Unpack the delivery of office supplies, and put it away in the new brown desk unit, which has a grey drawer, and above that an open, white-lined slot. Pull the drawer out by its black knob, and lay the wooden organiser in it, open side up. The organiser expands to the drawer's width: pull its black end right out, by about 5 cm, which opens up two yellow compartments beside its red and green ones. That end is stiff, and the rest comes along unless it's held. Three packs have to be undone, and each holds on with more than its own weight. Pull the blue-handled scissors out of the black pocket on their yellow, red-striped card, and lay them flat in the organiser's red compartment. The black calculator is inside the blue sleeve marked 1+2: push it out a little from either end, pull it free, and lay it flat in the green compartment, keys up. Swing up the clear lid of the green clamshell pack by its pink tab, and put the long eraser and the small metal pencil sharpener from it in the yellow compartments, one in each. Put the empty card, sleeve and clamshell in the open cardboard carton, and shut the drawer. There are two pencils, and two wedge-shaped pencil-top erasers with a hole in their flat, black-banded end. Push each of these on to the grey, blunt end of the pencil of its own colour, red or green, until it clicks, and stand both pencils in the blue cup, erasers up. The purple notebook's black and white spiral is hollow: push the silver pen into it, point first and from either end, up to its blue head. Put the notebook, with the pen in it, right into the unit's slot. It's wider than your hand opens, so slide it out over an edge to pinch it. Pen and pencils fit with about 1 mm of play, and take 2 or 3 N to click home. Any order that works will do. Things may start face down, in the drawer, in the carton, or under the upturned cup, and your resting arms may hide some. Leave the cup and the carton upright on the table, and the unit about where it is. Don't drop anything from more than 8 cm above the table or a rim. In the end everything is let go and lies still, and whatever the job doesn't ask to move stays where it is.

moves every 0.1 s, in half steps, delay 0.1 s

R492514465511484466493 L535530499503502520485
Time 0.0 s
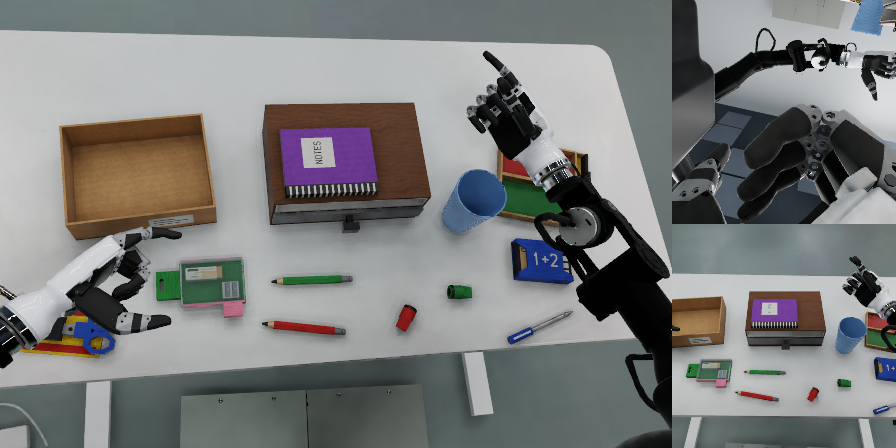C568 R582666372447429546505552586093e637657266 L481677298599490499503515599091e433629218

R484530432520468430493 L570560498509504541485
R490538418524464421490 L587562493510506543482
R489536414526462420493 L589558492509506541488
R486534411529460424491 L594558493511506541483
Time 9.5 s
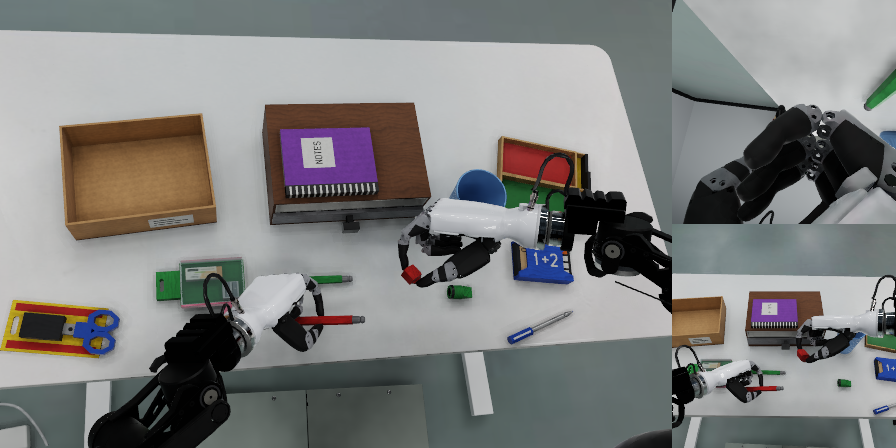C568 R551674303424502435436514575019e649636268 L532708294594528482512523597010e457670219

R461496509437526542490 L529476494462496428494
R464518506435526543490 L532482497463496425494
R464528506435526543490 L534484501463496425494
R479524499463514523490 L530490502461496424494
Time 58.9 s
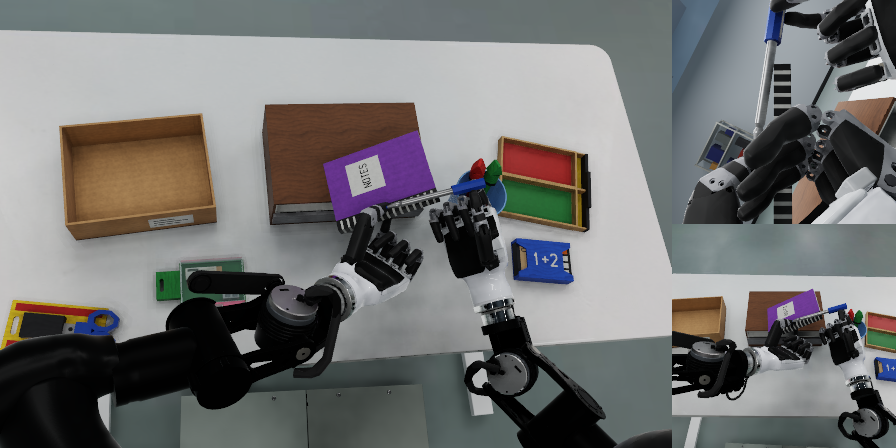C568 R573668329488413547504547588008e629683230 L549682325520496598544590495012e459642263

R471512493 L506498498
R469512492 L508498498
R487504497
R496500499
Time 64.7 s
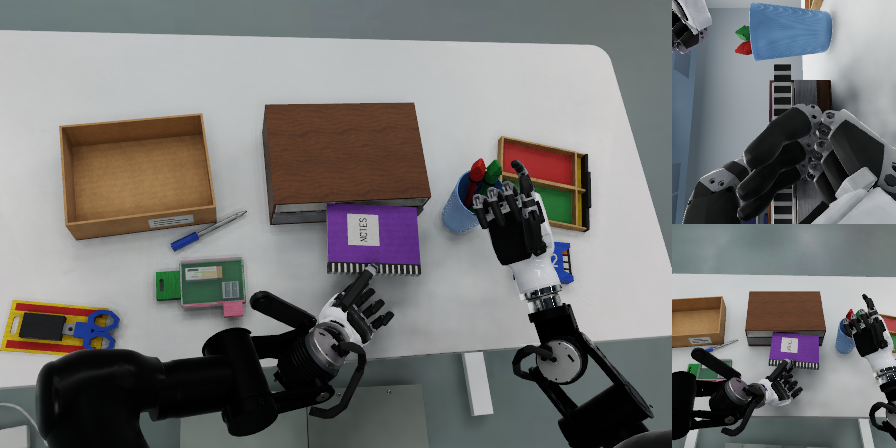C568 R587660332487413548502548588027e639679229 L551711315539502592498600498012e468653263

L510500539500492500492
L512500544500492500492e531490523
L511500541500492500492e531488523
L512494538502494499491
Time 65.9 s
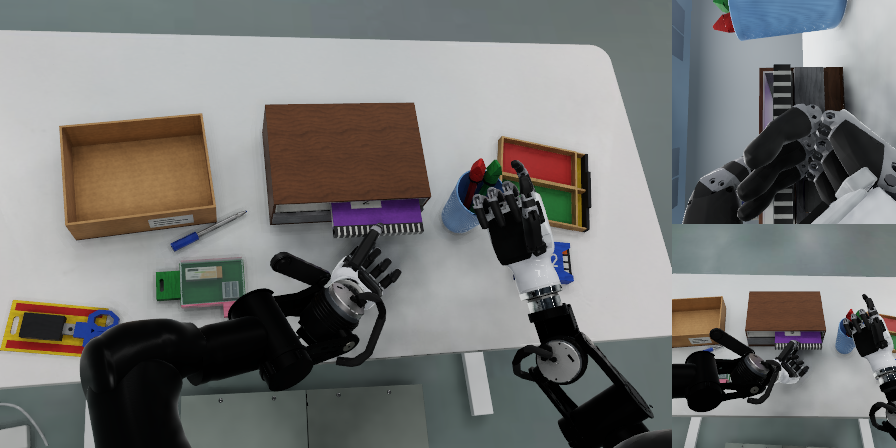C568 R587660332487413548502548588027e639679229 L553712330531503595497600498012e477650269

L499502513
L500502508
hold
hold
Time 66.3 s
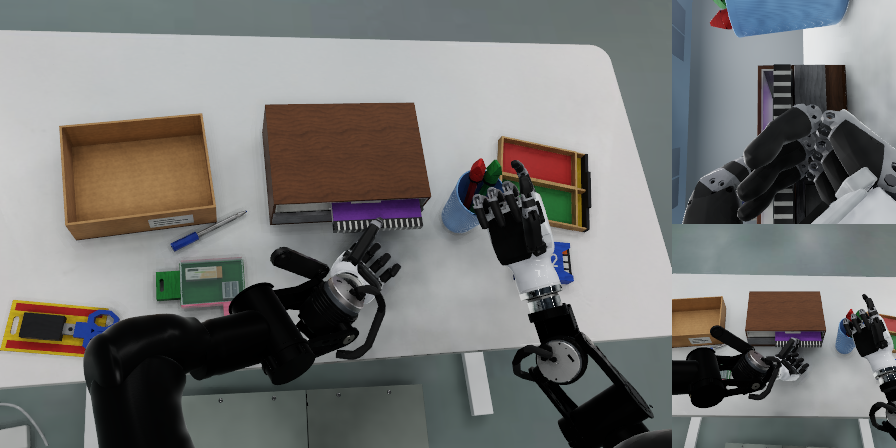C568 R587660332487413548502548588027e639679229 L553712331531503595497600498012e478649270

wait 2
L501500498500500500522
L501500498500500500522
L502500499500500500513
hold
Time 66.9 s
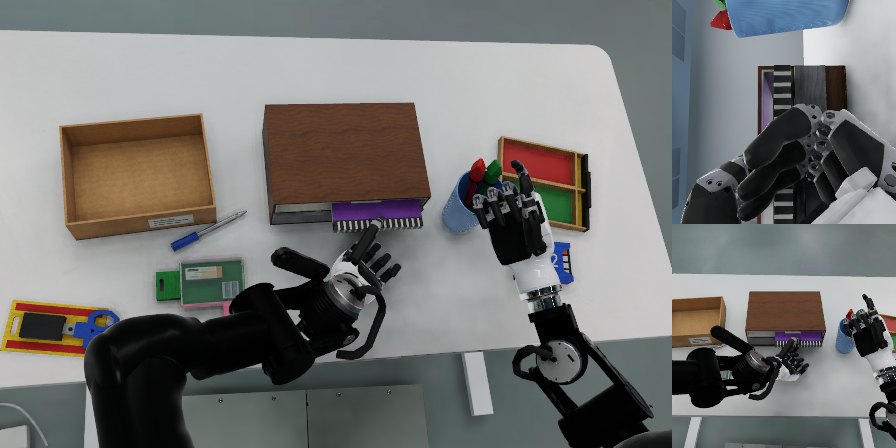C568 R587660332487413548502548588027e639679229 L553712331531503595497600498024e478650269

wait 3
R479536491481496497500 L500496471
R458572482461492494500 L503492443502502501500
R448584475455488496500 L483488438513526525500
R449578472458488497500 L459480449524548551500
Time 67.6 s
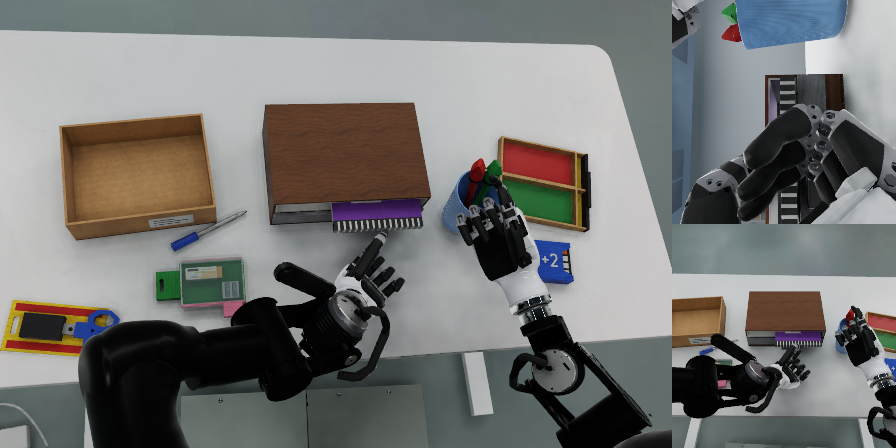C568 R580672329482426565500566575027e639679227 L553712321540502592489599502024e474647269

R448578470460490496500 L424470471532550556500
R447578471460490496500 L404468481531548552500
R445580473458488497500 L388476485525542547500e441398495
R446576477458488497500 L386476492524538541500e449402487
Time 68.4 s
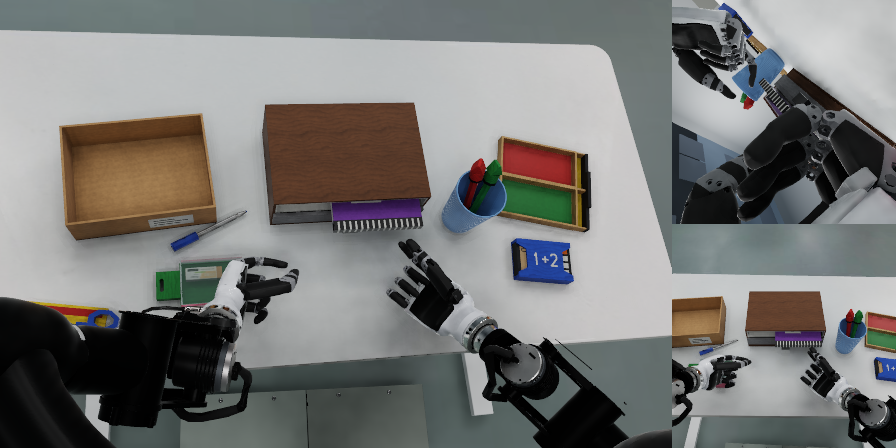C568 R560704322466477591496597523027e635678237 L514707312581516556450569552024e456618266

R480552541456492491500e547376697 L411496491517530531500
R507548548466496482500e535384669 L387500495518530537500
R530530548481502482500e523408614 L391494503522530535500
R529508538496504486500e512442561 L392502500523534537496
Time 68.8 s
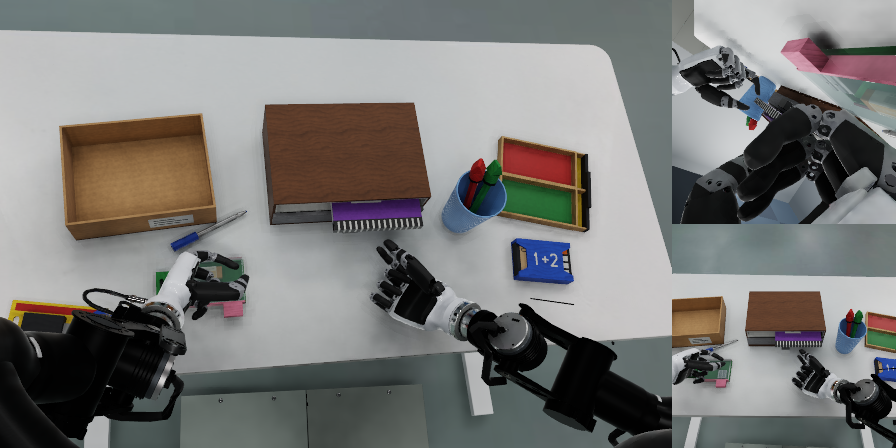C568 R556711325462496592497600503027e639668254 L494709308587532538450548572024e452612261

R513496517505500495500 L392506500523536537500e471494470
R503498503 L395516502526540543500e472508472
R503500503 L382532495526540549500
Re501476520 L409546494527546555500
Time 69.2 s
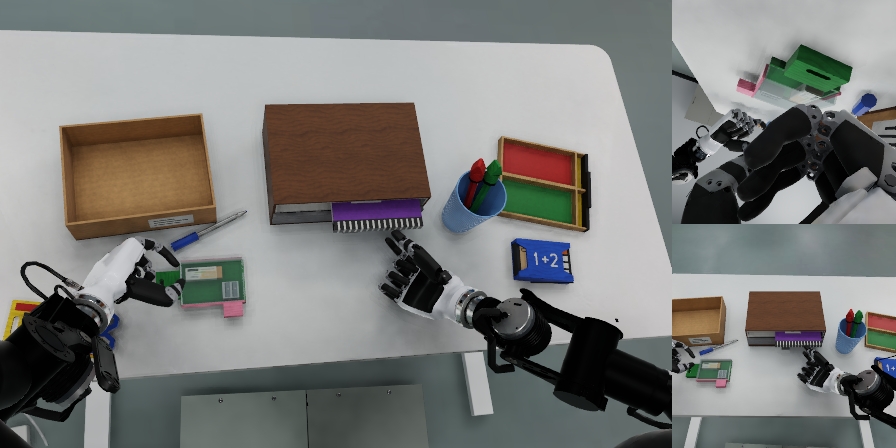C568 R558711327462496592499600504027e640662260 L469713308579558517469514594024e449613258

Re503470526 L437556498530552558500
R506496507 L482566496518538537500e499562504
L507572496507518517500e494566493
R501504498 L492550486500502508500
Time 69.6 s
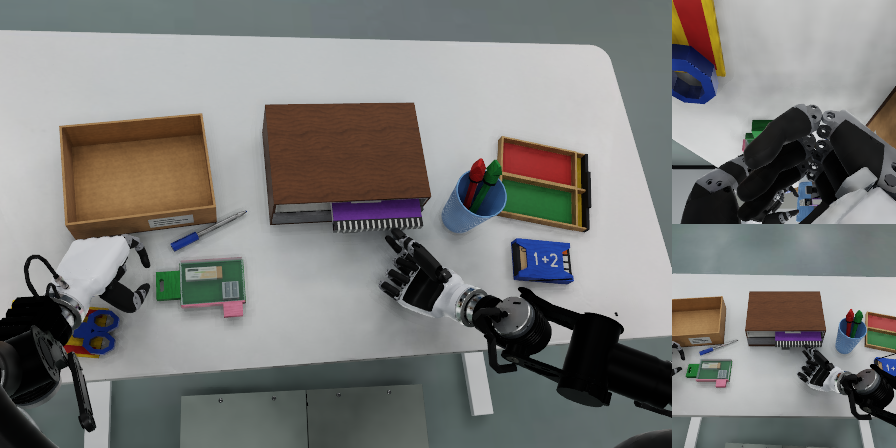C568 R558710327461495592499600505027e641660262 L466722310567574510490496599024e449620259

Re500482515 L496522486
Re500482515
R503496503
hold
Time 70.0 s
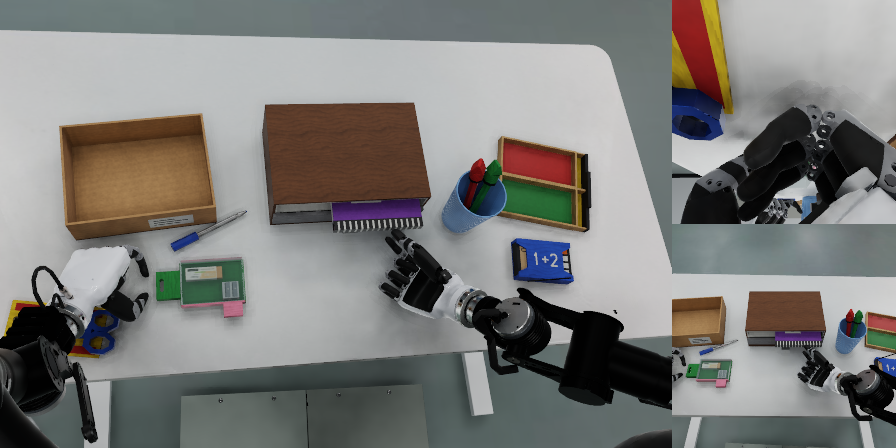C568 R558711327461495592499600505027e641658263 L465725308566574509489497599024e449624259

hold
hold
hold
hold
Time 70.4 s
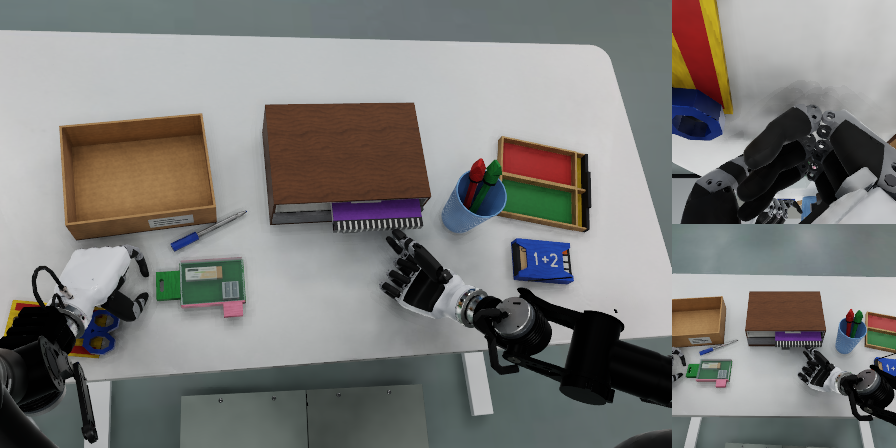C568 R558711327462495592499600505027e641658264 L465725308566574509489497599024e449624259

hold
hold
R497500513 L511500501
R497500528 L521500502
R497500534 L530498502
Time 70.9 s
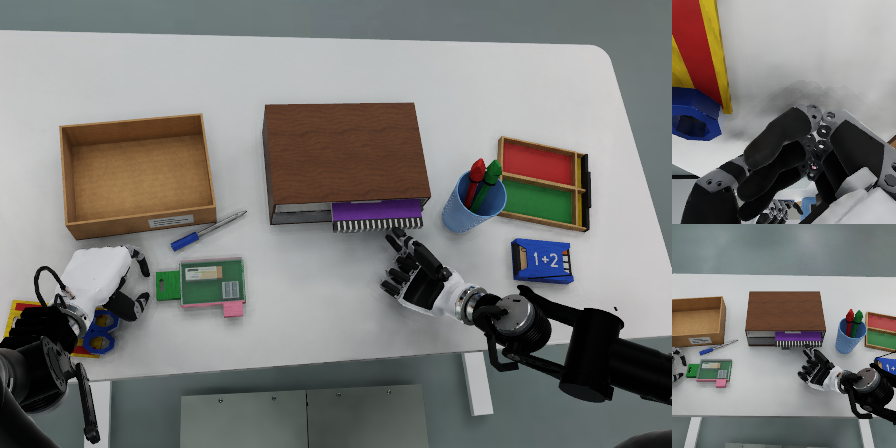C568 R558711330462496592499600504027e640656265 L467725309566575509489497599024e449624259

R496500532e483476528 L530498502e494498493
R499500519e488474526 L529498500e491500490
R501496510 L517502493
L520500499
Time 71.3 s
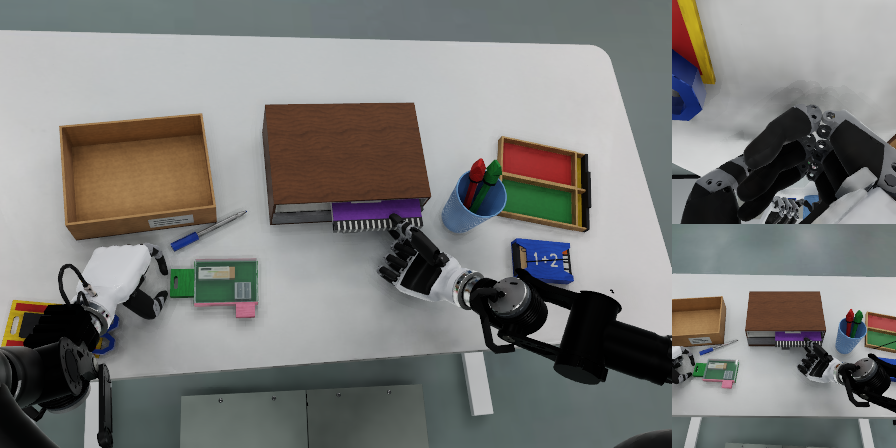C568 R557710333461495592499600505027e638654269 L473725309566575509489497599024e449624259

L528498503
L513480501
Re495482514 L493462496
Re494478516 L492466515500486500500
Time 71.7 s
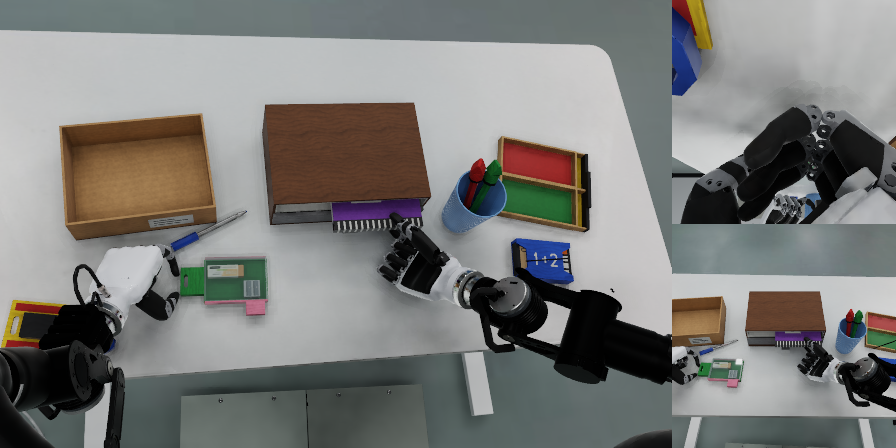C568 R557711333462496592499600504027e638653269 L475721309566575510488498599024e448622258

R501498504 L499480527501474502500
L510494528499470502500e485514483
R501504498 L504506524497464503500
L498516515494464502500
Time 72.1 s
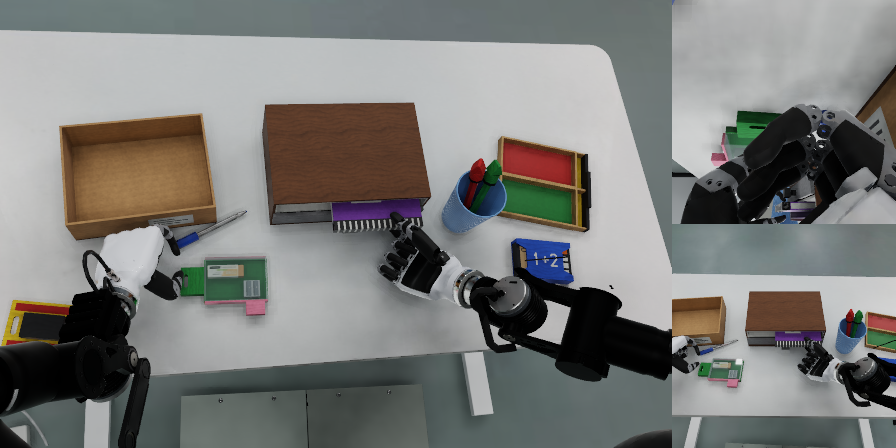C568 R558711334461495592499600505027e637650271 L477719317560575526465496594024e446624256

Re495480514 L504516515494466502500
Re493480514 L507516517496472501500
R501496504 L505516511496480501500e506534500
L499514504496490501500
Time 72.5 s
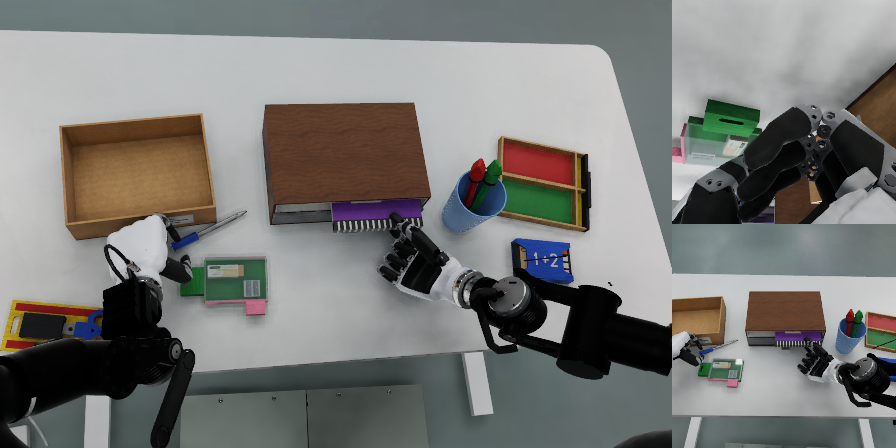C568 R557710334461495592499600505027e637649272 L477720321554576535449497586024e446629255

L502508506498498501505
L499504511498500501505
L499502513
L500498508
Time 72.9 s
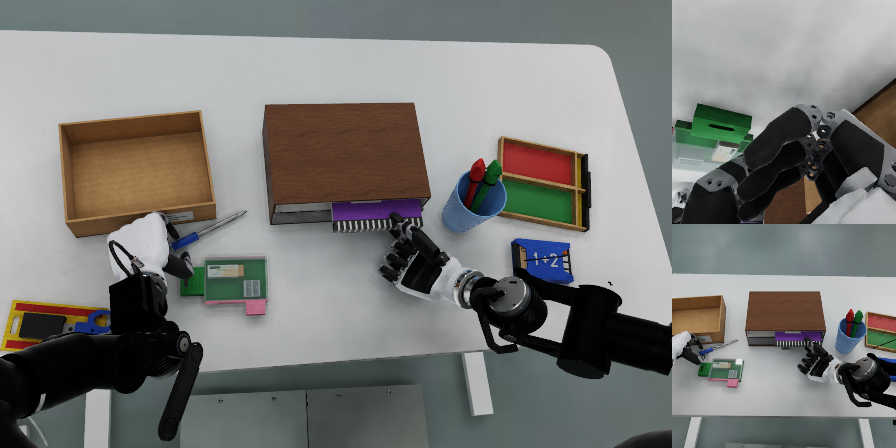C568 R557711334461495592499600505027e637648272 L477721323553577535448498585024e447632256

Re494486510 L500498508500500500505e495510491
Re494486510 L499498511500500500505e495514489
L490508503
L491506506
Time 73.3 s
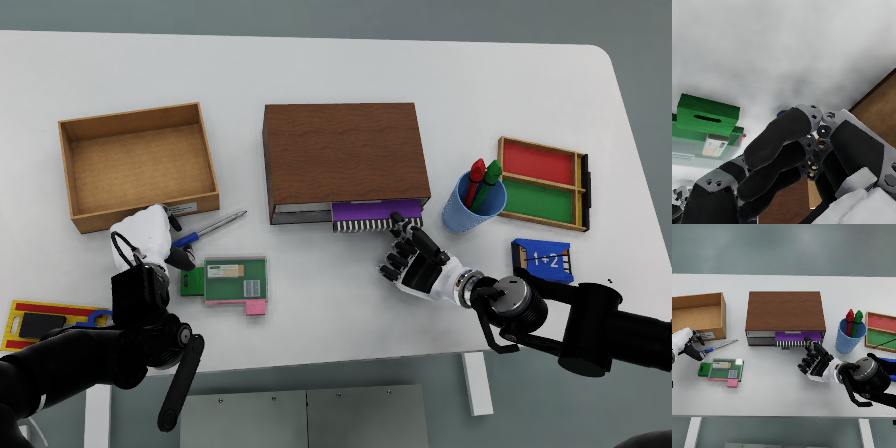C568 R558710334462495592499600505027e636647273 L477721325553577535448497585025e447633255

L498502507
R499502498498502501470
R499500498498502501470
R498500499500500500492
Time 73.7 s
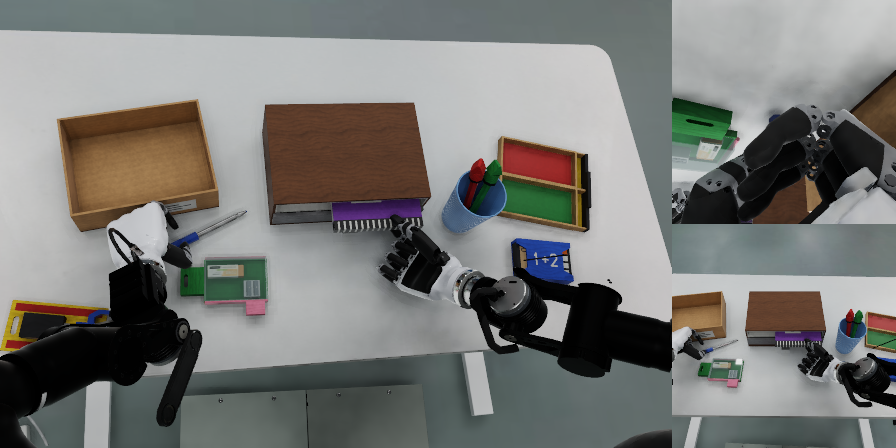C568 R558711334462496593499600504013e636647273 L476721326553577535448497585025e447633255

R498500499500500500492
R499500498500500500492
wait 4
L501506498
L501512496
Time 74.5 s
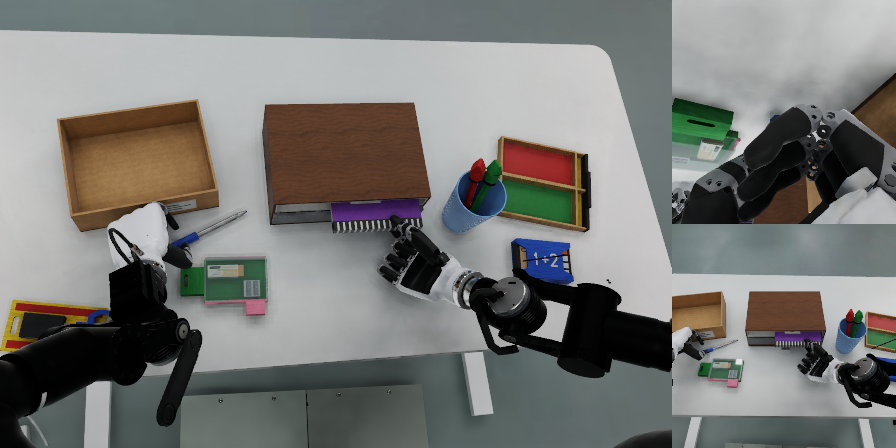C568 R558711334462496592499600504013e636647273 L477721326554577535448498585025e447634255

L499514496
L499514496
L499512498
L499512498e497520488
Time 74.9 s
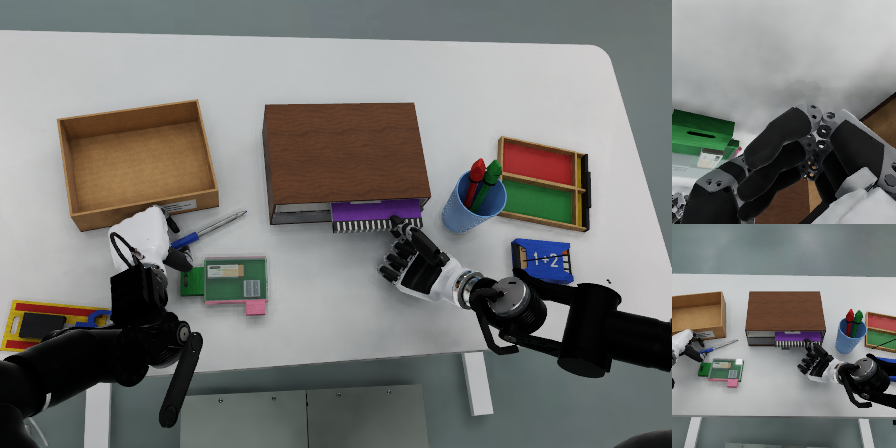C568 R558711334462496592499600504013e636647273 L477723326554577535448497586025e447636255

L499508498e497516488
L495512489
L497508497500498500485
L498508501500498500485
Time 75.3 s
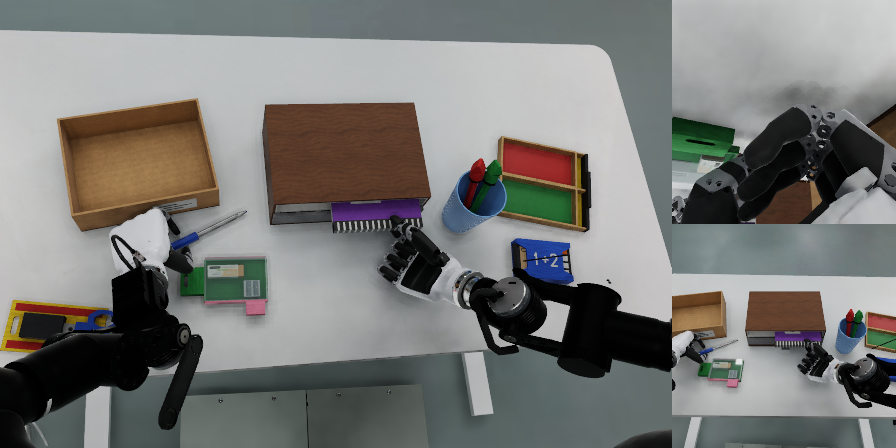C568 R558711334462496592499600504013e636647273 L477725325553577535448497585019e447637254

L500506500500500500494
hold
L499500498500500500487
L499500498500500500487
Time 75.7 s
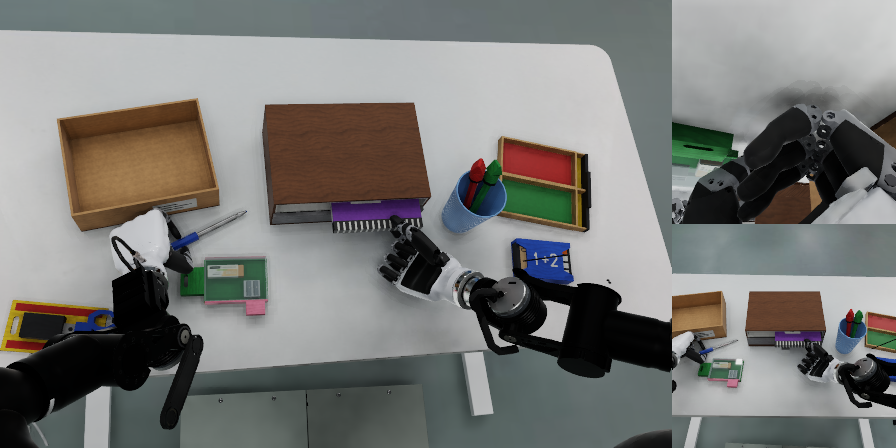C568 R558711334462496592499600504013e636647273 L477726325554577535448497585012e447638254

L500500500500500500492
L498500501500500500492
L498500501500500500492
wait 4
L499470490
L501440479
L528428482527520507492
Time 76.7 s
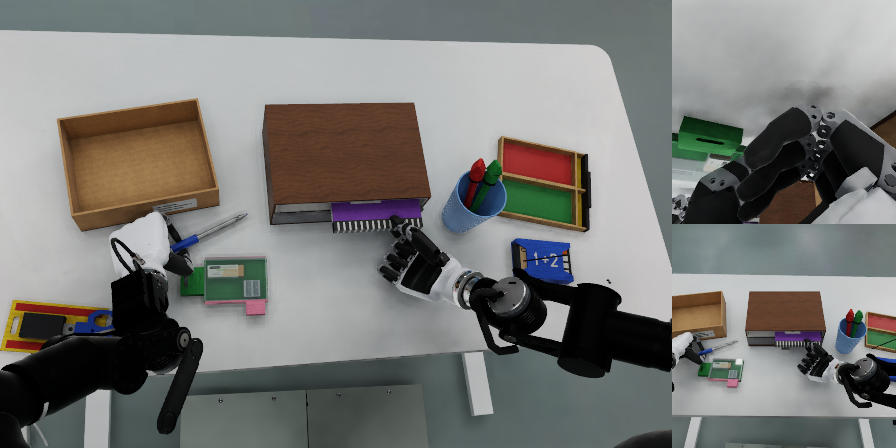C568 R558711334462496592499600504013e636647273 L478718323554576536451493587012e445638251

L555434487552542515492
L587472485552546517492
L595504483551544519492e514620430
L594522502539536512492e535606461
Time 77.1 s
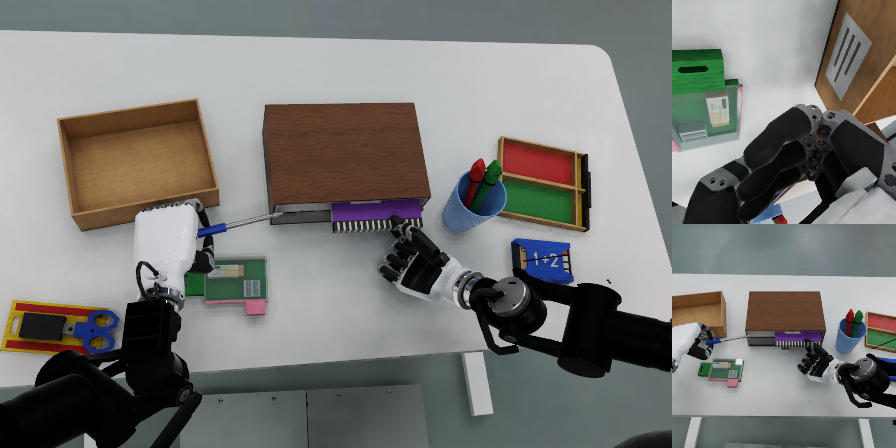C568 R558711334462496592499600504013e636647273 L495707326558566547483453587012e445645244

L577536516523526508492e546580494
L546518517509512502492
L520506505
L504502499
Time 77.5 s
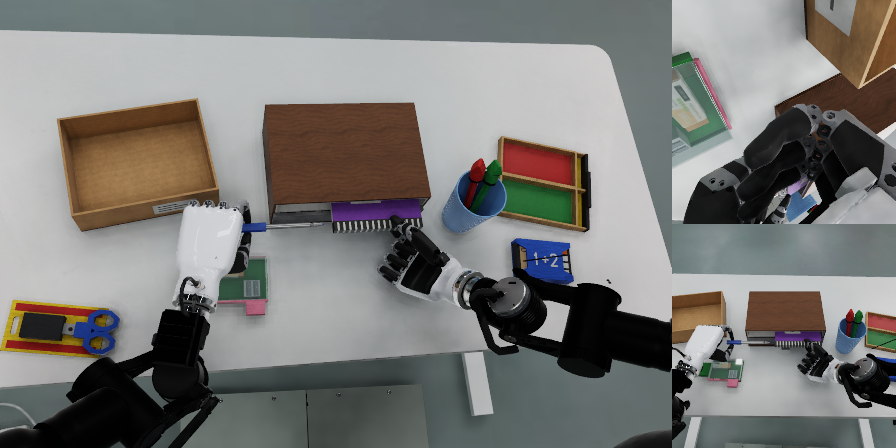C568 R558711334462496592499600504013e636647273 L502711328560565547492447584012e449655242

L504500499
hold
hold
hold
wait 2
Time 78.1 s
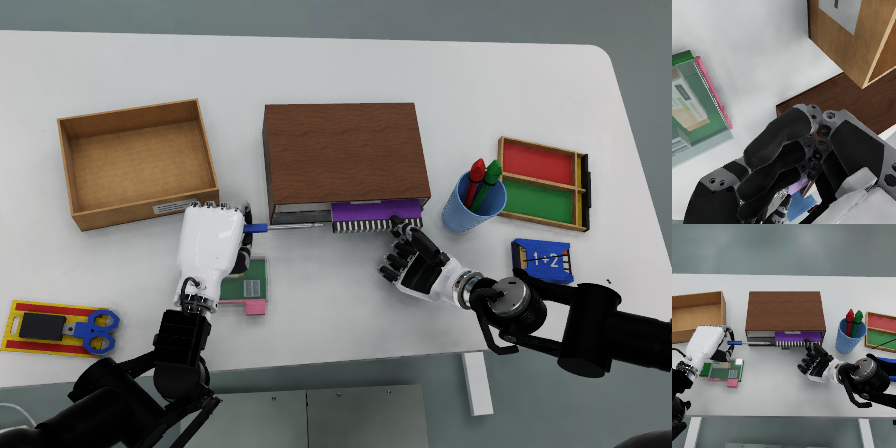C568 R558711334462496592499600504013e636647273 L503711328560565547491447584012e449656242

hold
L504498501504500501492
L510500499506500500492
L512504497506500500492
L509504495e512530474
L509508495e512528474
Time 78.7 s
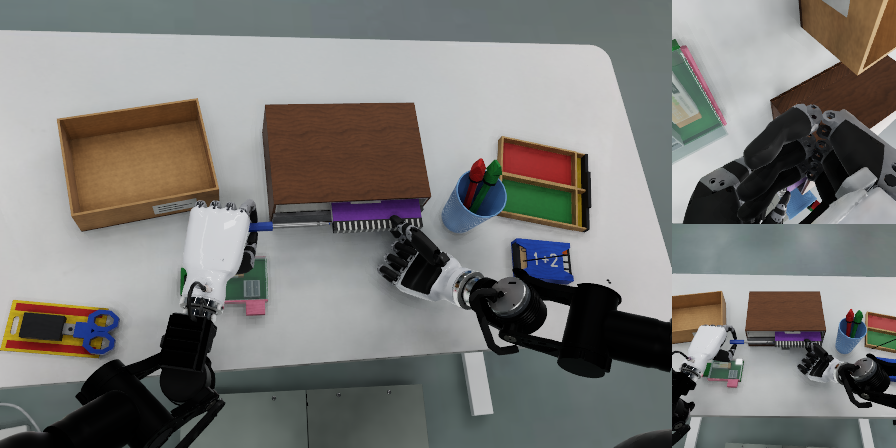C568 R558711334462496592499600504013e636647273 L505709329560562551491442581012e451659240

L514518490
L513510494
L512502499
L514502498e515526477
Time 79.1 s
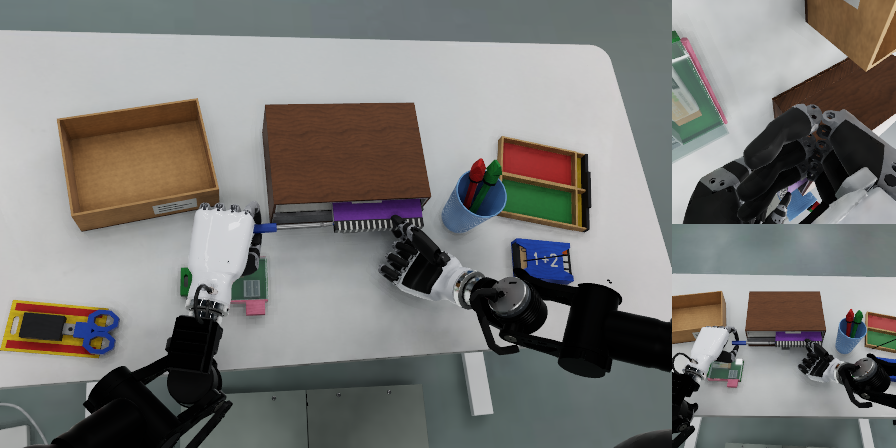C568 R558711334463496593500600505013e636647273 L506710329559562551491442581012e453662237

L518502499e517530471
R496500499 L500500500500500500492
R496500499 L500500500500500500492
R496500499
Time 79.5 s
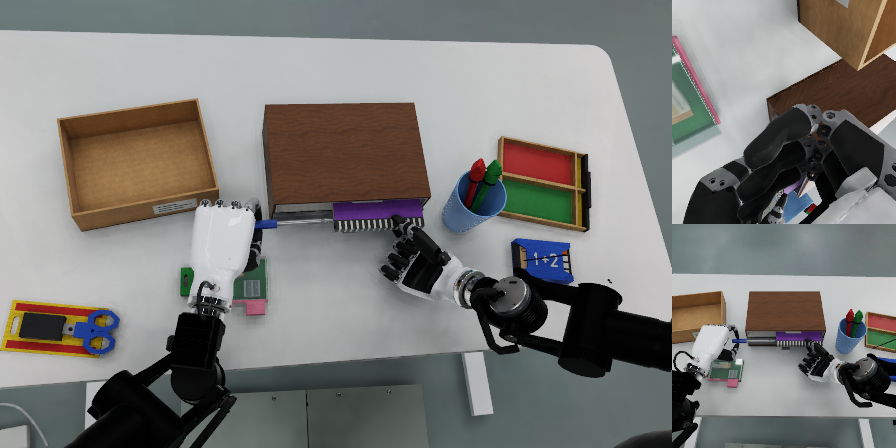C568 R558711334463496593500600504013e636647273 L506710329559562552490442581012e454664235

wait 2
L504500499
L499500498
L495502495
L498504492500504500492
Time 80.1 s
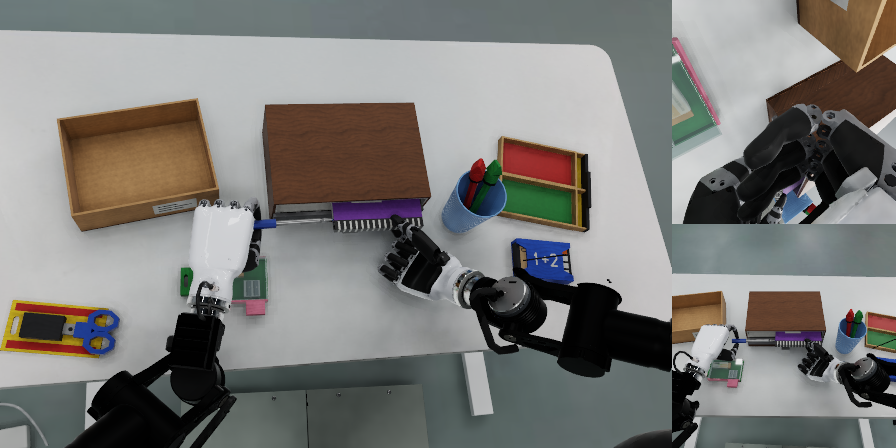C568 R558711334462496593499600504013e636647273 L505710329559562552490442581011e454665233

L499508490e507518471
L501508489498504501492e511522466
L504520484494502500492
L502514491
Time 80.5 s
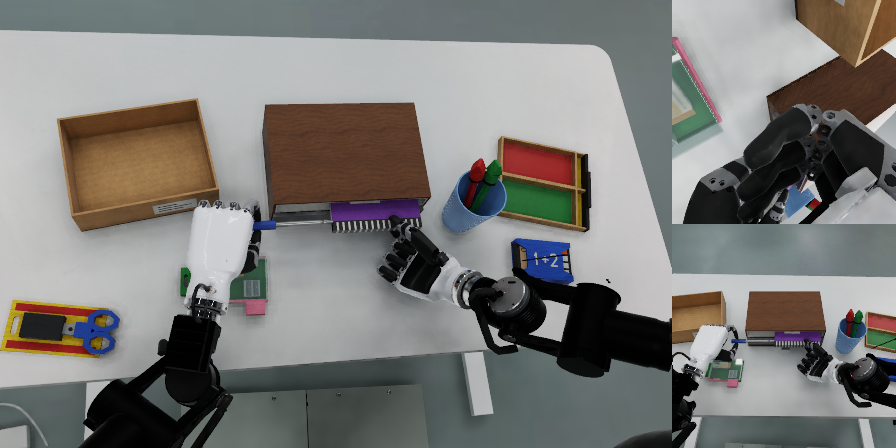C568 R557711334462496592499600504013e636647273 L506710328561562551492442581011e455667230

L498506499
L498506499
L496506499
L496506499
L498506499
L498504499
L498504499
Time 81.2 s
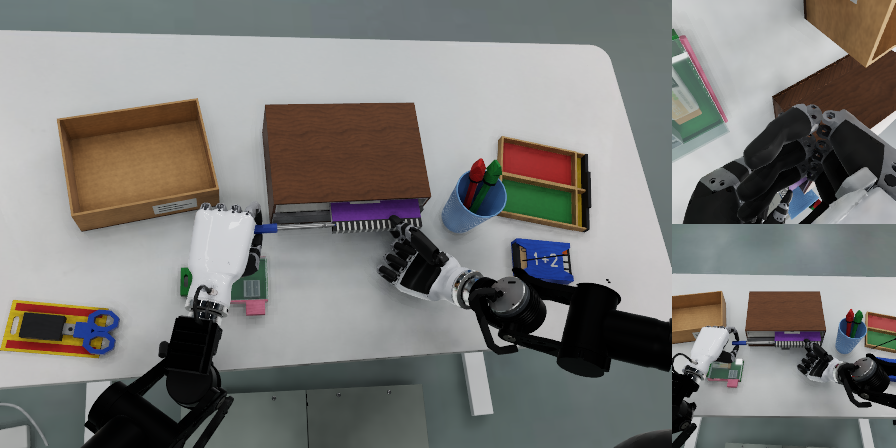C568 R557711334462496592499600504013e636647273 L506710328560562550492442581011e454667230

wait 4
L494500500494500500492
L489498499485500498492
L490492503470500498492
L496486507460500496492e482476517
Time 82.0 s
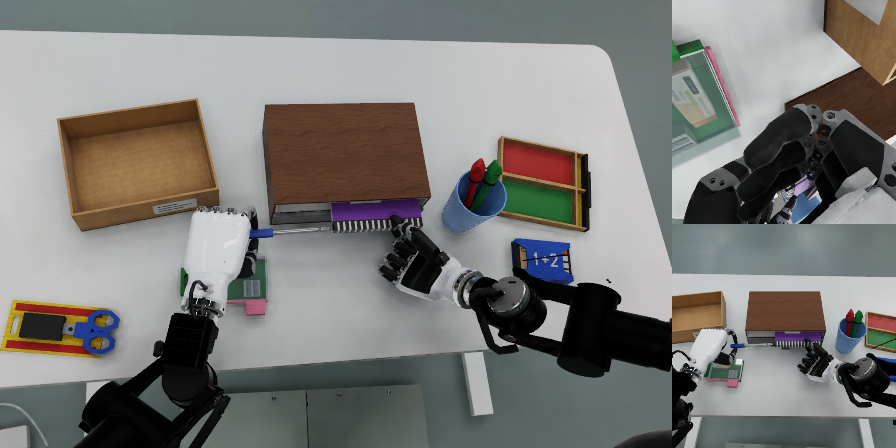C568 R558711334462496592499600504013e636647273 L504713326561569540491456589011e453664231

L498480509457502495492e486476526
L504486505455502496492
L501482510456500497492
L502478514457500495492
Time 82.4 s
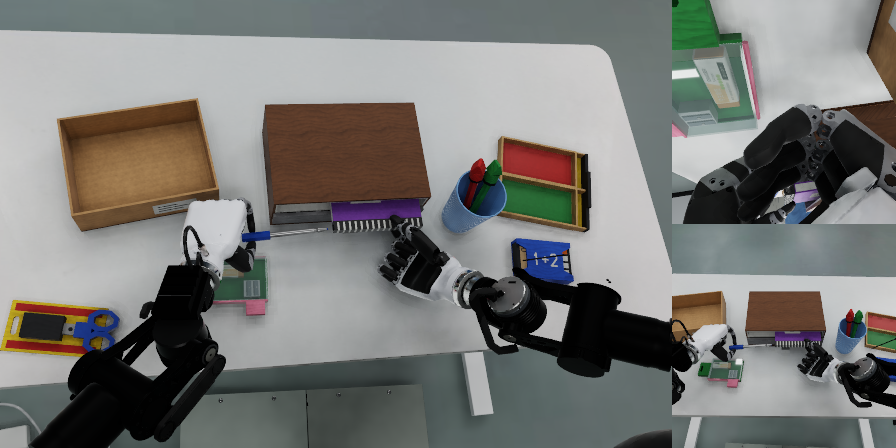C568 R558711334462496592499600504013e636647273 L504714326563576512490492599011e450660237

L500480516479502498492
L502484516
L506492507
L505494505
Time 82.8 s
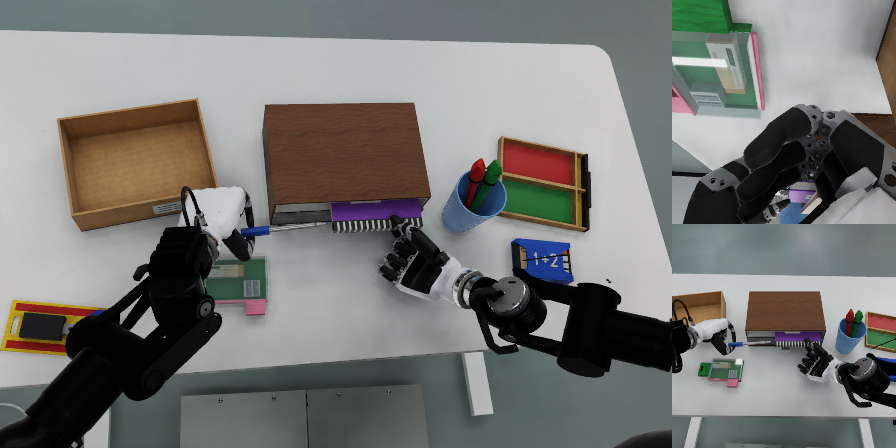C568 R558711334462496592499600504013e636647273 L503712327564577504490503599011e451657242

L505492505
L505492505
L503494503
L502496501
hold
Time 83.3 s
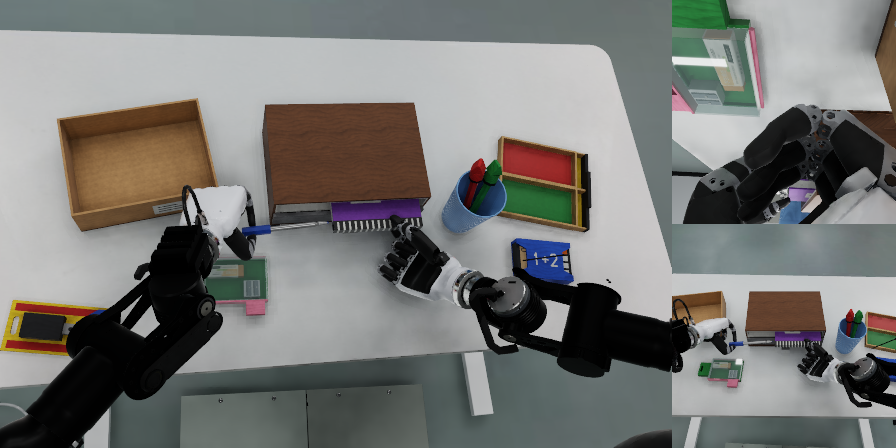C568 R558711334462496592499600504013e636647273 L504712327564577504490502600011e451657242

hold
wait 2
L500498500524500506492
L500498500547500514492
L505510486549502514492
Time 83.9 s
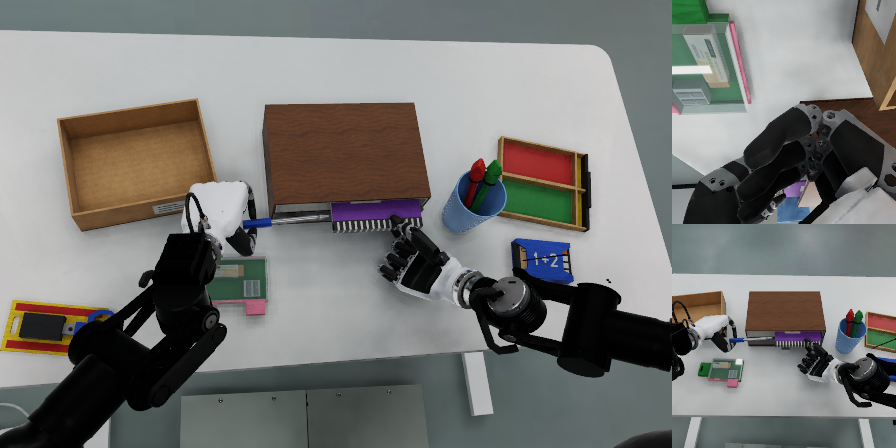C568 R558711334462496593499600504013e636647273 L504709329559577524492477597011e451660237

L503510489549502512492
L505512488549502512492
L501514489549500514492
L501514489525498508492e524530473
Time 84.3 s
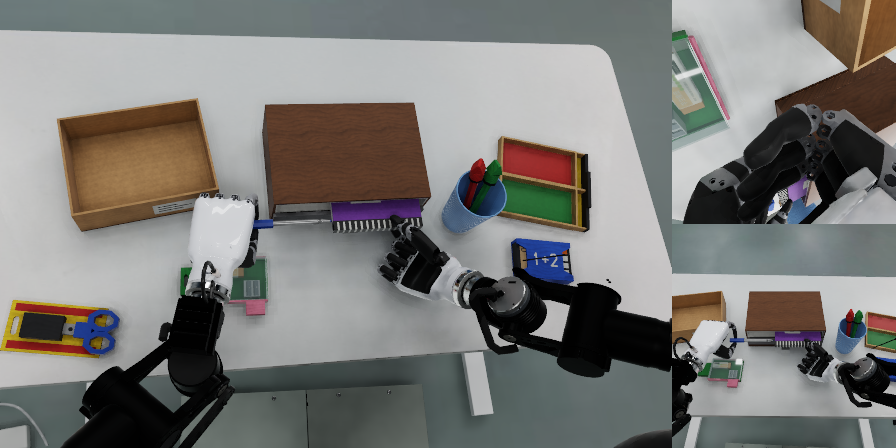C568 R558711334462496593499600504013e636647273 L504708329552569550497443582011e453665231

L502514491e512516484
L503508495
L501506498
L499504498
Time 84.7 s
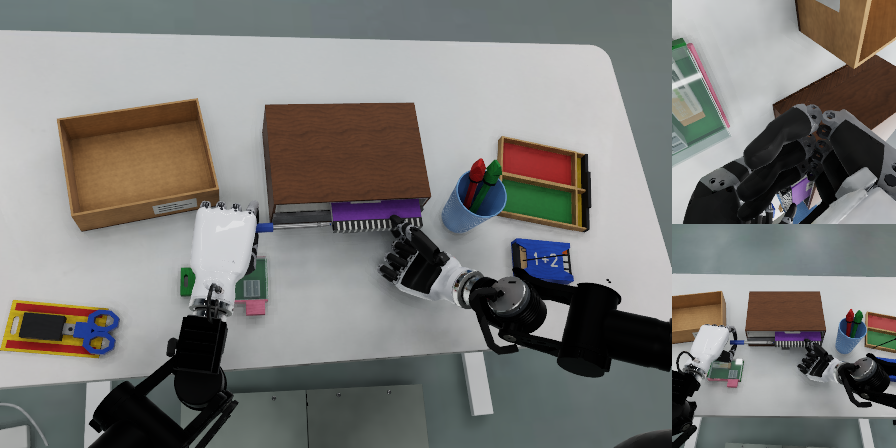C568 R558711334462496592499600504013e636647273 L505710328552569551496443582011e455668229

L499504498
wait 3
L502500499
L504500501500502500492
L507500502
L507500502
L511498501
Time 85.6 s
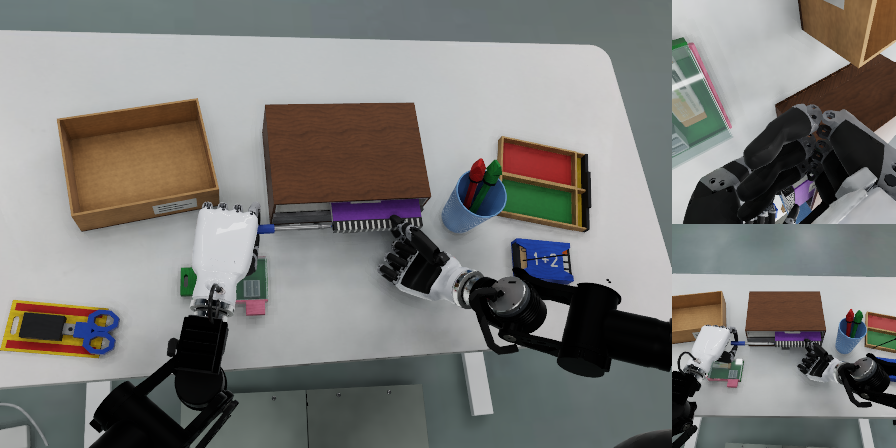C568 R558711334462496592499600504013e636647273 L506710328552569550497443582011e456668229

L511498503
L511498503
L511498503
L513498501
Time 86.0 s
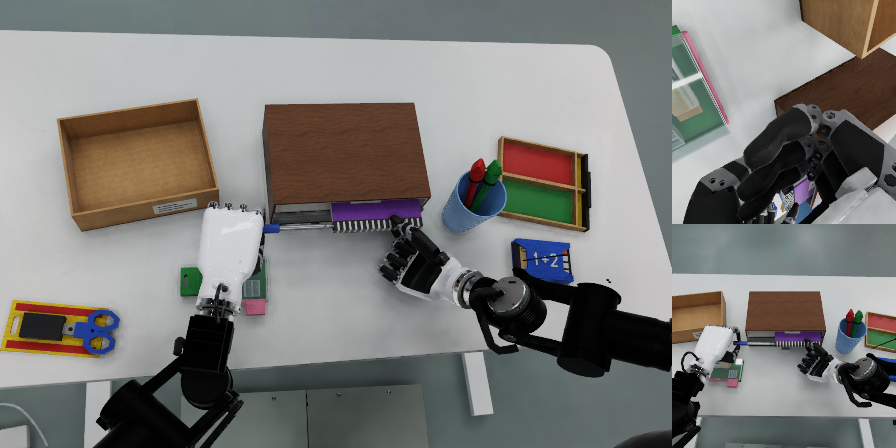C568 R558711334462496593499600504013e636647273 L508710328552569550497443582011e457669230

L511498501
L511498501
L513498503
L511498503
